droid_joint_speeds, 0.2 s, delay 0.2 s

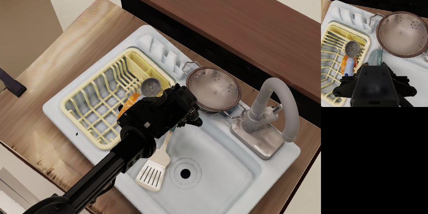R joints -1 -1 22 20 51 -25, 332 26 117, 32 21 -92, 25 -96 -14, 26. Camera 82 -127 746, 36 25 -90, 57 -82 0

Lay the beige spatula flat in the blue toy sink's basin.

[0.01, -0.01, -0.01, -0.01, 0.01, 0.01, 0.53]
